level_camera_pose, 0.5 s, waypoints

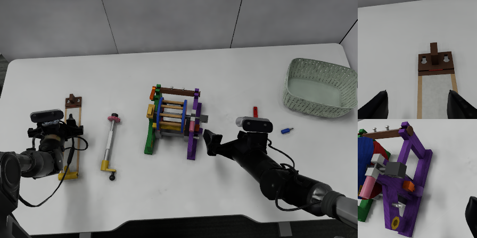R 105 712 293, -38 58 72, 89 43 13, 99. L -369 801 386, -19 55 81, 98 16 12, 51. Camera 861, -2 90 43, 100 2 0
R526678323462558572589543513099 L408700347481555581598516512051

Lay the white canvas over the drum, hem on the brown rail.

R528673319447557563585530544100 L411701352491542590600500510050
